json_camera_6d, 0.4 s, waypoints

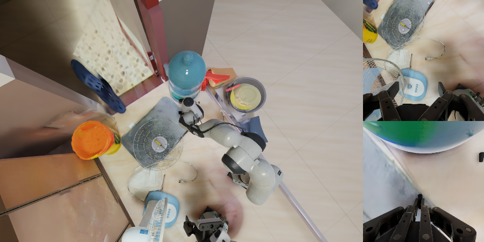R 39 -61 1197, 0 17 98, 100 -10 2, 10. L 69 522 726, -27 -2 96, 96 11 27, 87. Camera 1191, 0 -17 -99
{"right": {"position": [0.039, -0.061, 1.197], "rotation": [-0.100, -0.980, 0.173, 0.995, -0.098, 0.020], "gripper": 0.010}, "left": {"position": [0.069, 0.522, 0.726], "rotation": [0.112, -0.994, 0.013, 0.956, 0.111, 0.271], "gripper": 0.087}}

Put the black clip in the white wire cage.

{"right": {"position": [0.001, -0.034, 1.118], "rotation": [-0.206, -0.964, 0.170, 0.979, -0.203, 0.035], "gripper": 0.000}, "left": {"position": [0.069, 0.522, 0.726], "rotation": [0.111, -0.994, 0.013, 0.956, 0.111, 0.270], "gripper": 0.087}}
